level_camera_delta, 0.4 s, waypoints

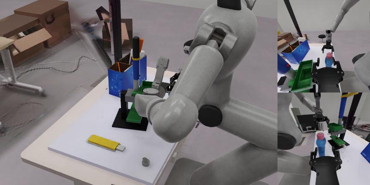R 197 789 1312, -51 15 -85, -86 0 51, 64. L 127 708 1187, 33 23 92, 94 -1 -34, 55. Camera 935, 0 54 84, 100 0 0

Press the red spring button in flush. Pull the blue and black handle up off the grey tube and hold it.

R412443506491484502483 L410472453505492501501
